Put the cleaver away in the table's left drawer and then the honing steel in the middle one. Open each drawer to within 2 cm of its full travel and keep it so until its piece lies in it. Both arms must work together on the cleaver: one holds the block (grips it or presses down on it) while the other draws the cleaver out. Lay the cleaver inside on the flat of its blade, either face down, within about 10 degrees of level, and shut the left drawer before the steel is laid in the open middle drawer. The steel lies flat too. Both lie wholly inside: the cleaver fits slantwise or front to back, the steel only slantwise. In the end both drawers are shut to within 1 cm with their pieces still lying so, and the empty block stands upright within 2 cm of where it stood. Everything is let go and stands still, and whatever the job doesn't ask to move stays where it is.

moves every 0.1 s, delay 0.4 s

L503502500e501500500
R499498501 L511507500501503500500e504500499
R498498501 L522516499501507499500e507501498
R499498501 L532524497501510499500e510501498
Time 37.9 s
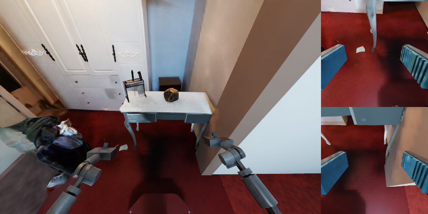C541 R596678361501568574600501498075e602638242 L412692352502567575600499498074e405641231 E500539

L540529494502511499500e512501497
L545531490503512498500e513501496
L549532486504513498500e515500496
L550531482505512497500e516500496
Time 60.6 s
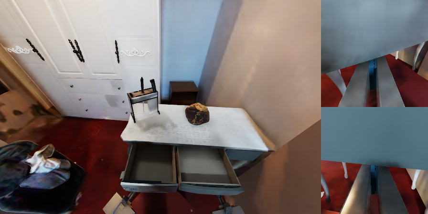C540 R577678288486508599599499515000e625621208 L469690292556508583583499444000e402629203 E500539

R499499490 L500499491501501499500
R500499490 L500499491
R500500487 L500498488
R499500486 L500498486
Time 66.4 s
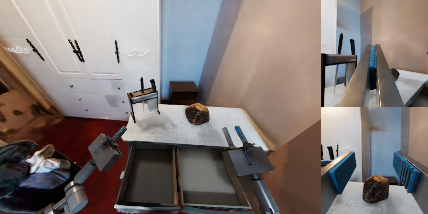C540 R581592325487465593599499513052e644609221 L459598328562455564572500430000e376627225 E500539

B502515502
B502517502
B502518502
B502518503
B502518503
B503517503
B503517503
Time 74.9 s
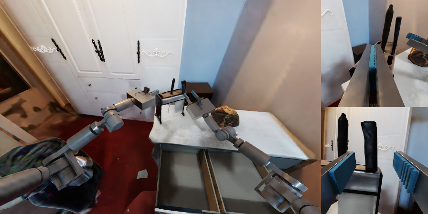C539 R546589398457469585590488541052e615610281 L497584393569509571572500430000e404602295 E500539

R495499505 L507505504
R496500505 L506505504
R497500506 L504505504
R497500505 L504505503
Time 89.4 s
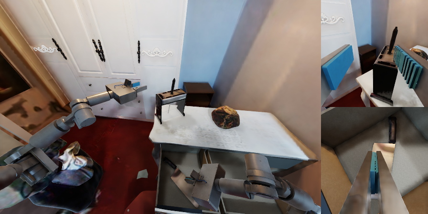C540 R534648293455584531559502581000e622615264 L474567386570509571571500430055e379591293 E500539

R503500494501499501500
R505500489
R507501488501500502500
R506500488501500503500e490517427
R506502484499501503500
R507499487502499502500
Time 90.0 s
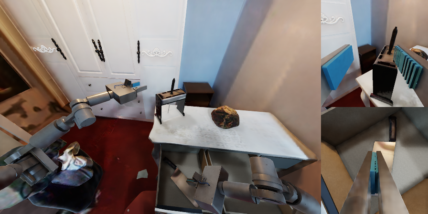C540 R535648291454583532559501581000e623616259 L474567386570509571571500430055e379591293 E500539

R505501485e480496436
R506499486501499502500e487489446
R502500490e506488477 L500504500
R505499492 L500503500
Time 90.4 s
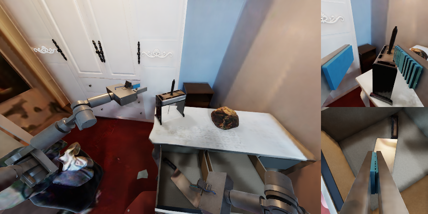C539 R539651283451580533557501582000e620625229 L477570382570510571571500430055e381593289 E500539

R505499490501500502500 L500503500
R506499487502499503500e489486456
R507500487e478488452 L500503500
R505500487500501503500 L500502500
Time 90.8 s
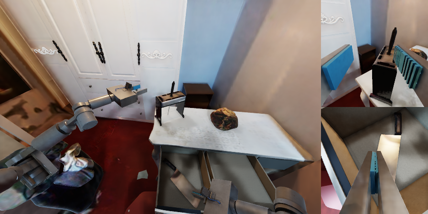C539 R540654277449579534557502582000e616624209 L475573382570510571571500430055e380595288 E500539

R505499487501500503500
R507500486501499502500e506480474
R506500487501499502500e504479475
R503500493
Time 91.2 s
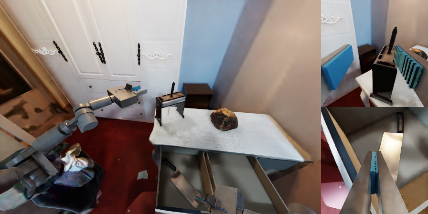C539 R542655273446576536556501583000e612619195 L475575384570510570571500429055e380596290 E500539

R504499492501500501500
R506499489502499502500
R506500487501499502500
R506500487501500502500
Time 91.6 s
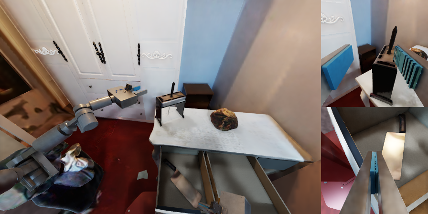C539 R544655268443574536555502583000e616609184 L475575384570510570571500429055e380596290 E500539

R506500487501499502500
R507499487501499502500
R507499487501499502500e512473489
R506500487501499502500e512474492
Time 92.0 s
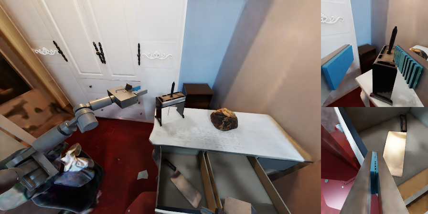C539 R546655263440570538554501584000e621601178 L475575384570510570571500429055e380596290 E500539

R503500493
R504500492501500502500
R505500489
R506501487500500502500
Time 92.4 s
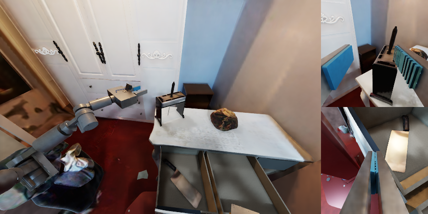C539 R549655258437568539553500585000e627590174 L475575384570510570571500429055e380596290 E500539

R506500488501499503500
R506505489
R505508491500500501500
R502510495
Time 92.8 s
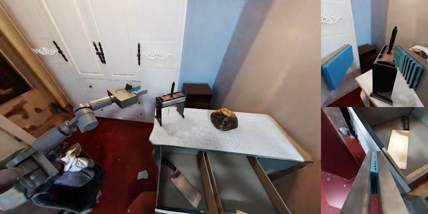C539 R551655255436566540553500585000e633583175 L475575384570510570571500429055e380596290 E500539

R501513498
R500513500e484509486
R501513500e479510481
R500512500
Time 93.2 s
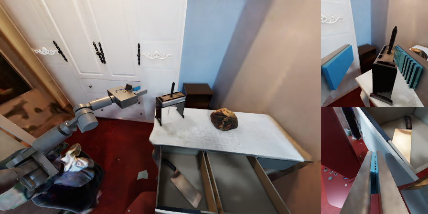C539 R553658250434564540552500586000e642577180 L475575384570510570571500429055e380596290 E500539

R500510503
R500507506
R501503510500502500500
R501500513500503499500
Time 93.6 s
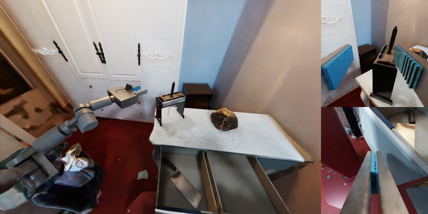C539 R553664250434564539552501586000e638580179 L475575384570510570571500429055e380596290 E500539

R501500513500503499500
R502500514501502499500
R501500514500502499500
R501500515500502499500
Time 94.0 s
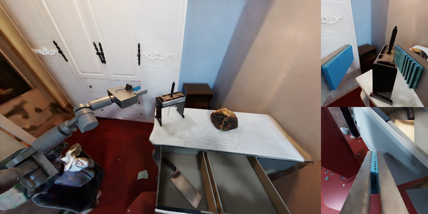C539 R554666254435564541555502583000e637584180 L475575384570510570571500429055e380596290 E500539

R502500515500503499500
R502500514500503499500
R501499514500503499500
R501499515499503499500
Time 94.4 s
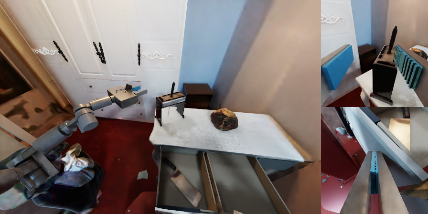C539 R554667259437565542557502582000e636588180 L475575384570510570571500429055e380596290 E500539

R501499515500502499500
R502499515500503499500
R502499514499503499500
R501499515500503499500
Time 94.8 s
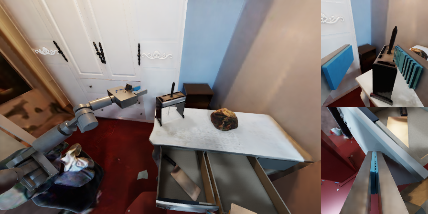C539 R554667265440567544561502579000e630594179 L475575384570510570571500429055e380596290 E500539

R501499515
R501499515500503500500
R501499509
R501499508500502499500
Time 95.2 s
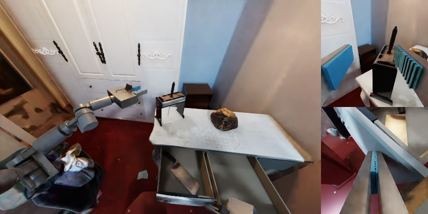C539 R555667271443568546565502576000e625600180 L475575384570510570571500429055e380596290 E500539

R501500512499502499500
R502500515500502499500
R502499515500503499500
R501499514499503500500
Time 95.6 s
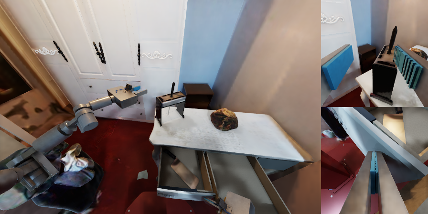C539 R555667276445569548567502574000e621604182 L475575384570510570571500429055e380596290 E500539

R501499514499503499500
R502499515500503499500
R502499515500503499500
R501499508
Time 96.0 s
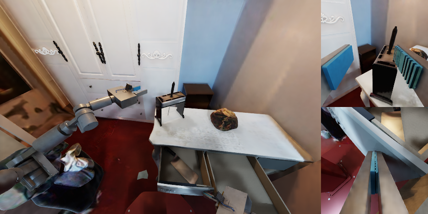C539 R556667282448570549570503571000e618610185 L475575384570510570571500429055e380596290 E500539

R501499509500502500500
R501499513
R501499514500502499500
R501499514500503499500
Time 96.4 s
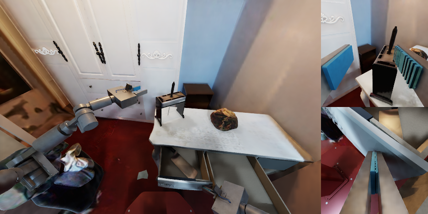C539 R556667287450571550573502569000e615614188 L475575384570510570571500429055e380596290 E500539

R501499515500503499500
R502499515499503499500
R501499514499503500500
R501499514500503500500
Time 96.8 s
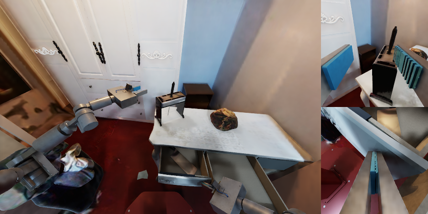C539 R557667292453571552575502566000e612618193 L475575384570510570571500429055e380596290 E500539

R501499509
R501499509500502499500
R502500512499503499500
R502499514500503499500
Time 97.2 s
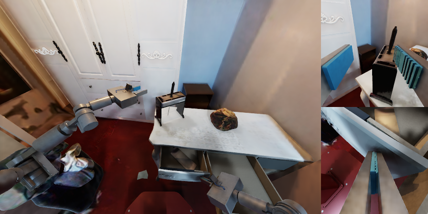C539 R557667298456572553578502562000e609622198 L475575384570510570571500429055e380596290 E500539

R502499515500503499500
R501499515499503499500
R501499515499503499500
R502499514500503499500e503504515
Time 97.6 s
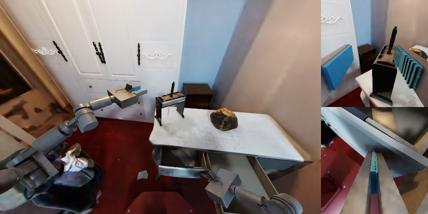C539 R558667303459573554580502559000e606625203 L475575384570510570571500429055e380596290 E500539

R502499514500503500500e505504515
R502499508
R501499508500501499500
R501500513499502499500
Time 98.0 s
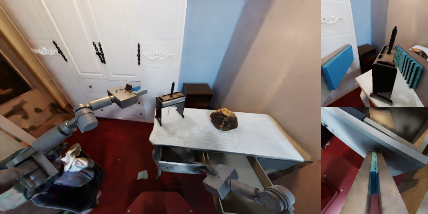C539 R558667309462574555583502556000e604627208 L475575384570510570571500429055e380596290 E500539

R501499515499503499500
R501499514500503499500e505502516
R502499514500503499500e509501516
R502499514500503499500
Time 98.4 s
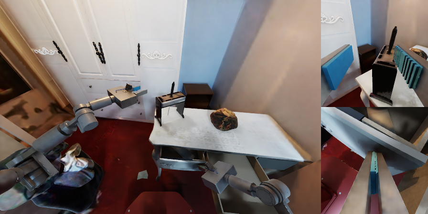C539 R559667313464575556584501553000e605629213 L475575384570510570571500429055e380596290 E500539

R501499514
R502499514499503499500
R502499515499503499500e508500520
R502499515500503499500e513498520
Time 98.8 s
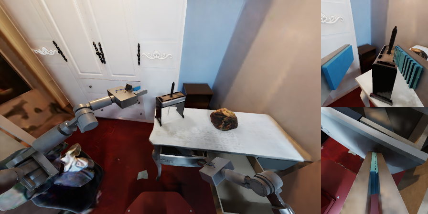C539 R560667320468576557587501549000e605630221 L475575384570510570571500429055e380596290 E500539

R503499514500503499500
R501499511
R501499507
R501499505e515496512
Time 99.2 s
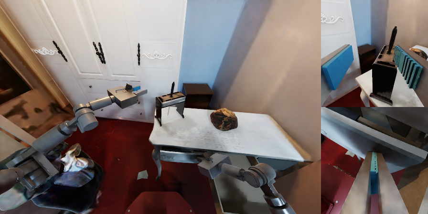C539 R560667326471577557590501544000e606630227 L475575384570510570571500429055e380596290 E500539

R501500505500501500500e518494513
R502499505
R499491493
R498484481
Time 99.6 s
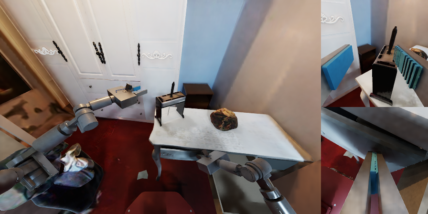C539 R561667329472577557590501543000e608630232 L475575384570510570571500429055e380596290 E500539

R499480481500500499540e516494503
R499476485499500499540e519493512
R500474487500500499535
R500474488501500500515
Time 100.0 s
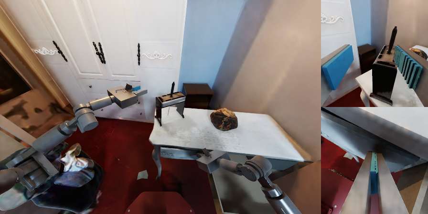C539 R560663327473576558591500542000e612628234 L475575384570510570571500429055e380596290 E500539

R500486493e509496508
R500497499e508496507
hold
hold
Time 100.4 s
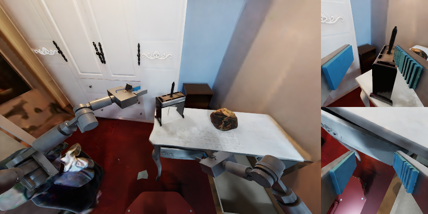C539 R560654321474577558591500542053e616627236 L475575384570510570571500429055e380596290 E500539

hold
R491484517506500503500
R483469535512500507500
R480465540514499508500
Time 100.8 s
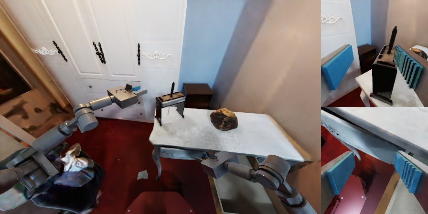C539 R561652320474577558591499542055e617626238 L475575384570510570571500429055e380596290 E500539

R481465539514499507500e501495519
R481465539514500507500e501495520
R481465540515500507500
R481465540514499508500
R481465539514499507500
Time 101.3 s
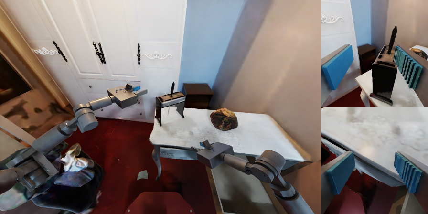C539 R552638337465561572590501543055e615626243 L475575384570510570571500429055e380596290 E500539

R480465539514500507500
R480465539514500508500
R480464539515499508500
R481464538514499508500
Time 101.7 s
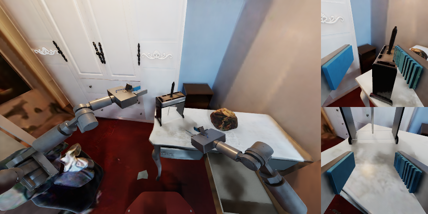C539 R545623354460539583590501543055e612625251 L475575384570510570571500429055e380596290 E500539

R481464538514500507500
R480464539514500507500e472494521
R482469533512499507500
R486473528511499506500
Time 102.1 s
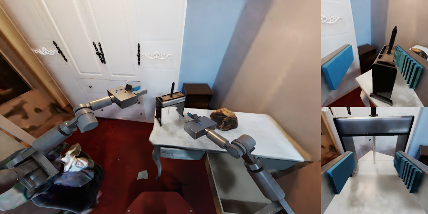C539 R536608372456516588590502544055e603625258 L475575384570510570571500429055e380596290 E500539

R487476525510500505500
R488477523509500505500e486488519
R493486513505499503500
R498496503
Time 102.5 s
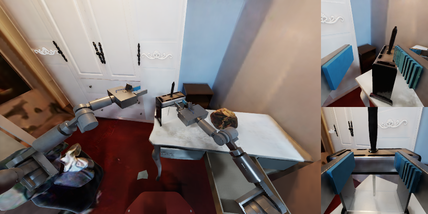C539 R529595387455494589589501545055e595622268 L475575384570510570571500429055e380596290 E500539

hold
hold
hold
hold
